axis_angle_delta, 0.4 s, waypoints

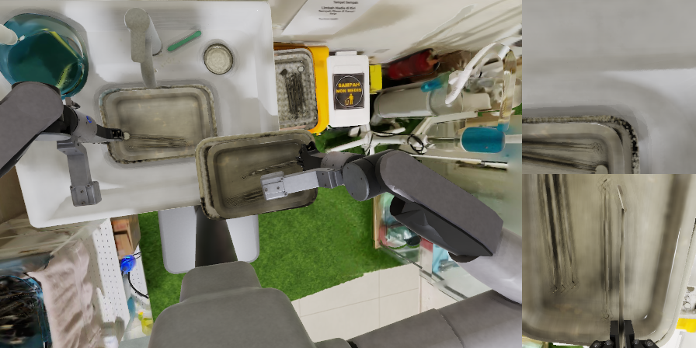R 315 -209 135, -1 5 -100, 98 18 -1, 5. L 382 238 -7, -18 -7 -98, -4 100 -6, 29. Camera 397 20 738, -17 -21 -96, -4 -97 22

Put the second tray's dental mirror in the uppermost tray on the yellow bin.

right position: 0.5 0.1 0.0; rotation: 0.06 0.15 -0.99 1.2; gripper: 0.0
left position: 0.0 0.0 0.0; rotation: 0.76 0.43 -0.49 0.1; gripper: 3.0
